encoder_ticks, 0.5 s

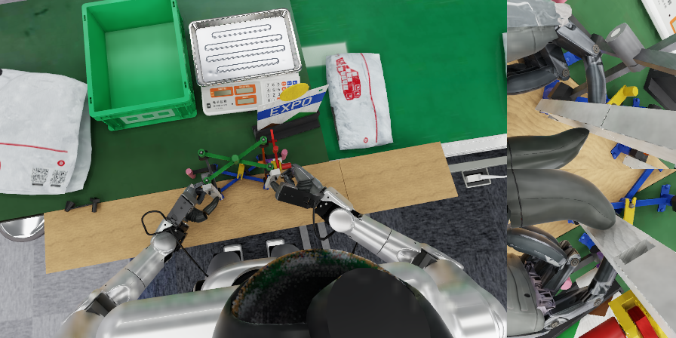R joints -10 -24 51 -95 10 -10 1, 308 -61 158, -1 89 -45, 99 -5 -12, 13, tips 62 144 96, 66 140 131, 26 100 80, 23 99 84, 8 124 87. L joints -11 18 -52 -66 19 8 -33, 295 99 104, 11 -98 -14, -99 -12 11, 13, tips 37 -137 103, 22 -133 143, -11 -109 87, -17 -111 85, -26 -133 88. Camera 155 10 1008, 22 -3 -98, -13 -99 0
1930,1775,2633,970,2166,1930,2056,13,62,144,96,66,140,131,26,100,80,23,99,84,8,124,87,1923,2255,1456,1297,2259,2137,1672,13,37,-137,103,22,-133,143,-11,-109,87,-17,-111,85,-26,-133,88

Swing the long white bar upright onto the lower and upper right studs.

1925,1791,2644,967,2184,1930,2084,0,63,144,96,66,140,131,26,100,80,23,99,84,8,124,87,1923,2255,1456,1298,2259,2136,1672,0,37,-137,103,22,-132,143,-11,-109,87,-17,-111,85,-26,-133,88
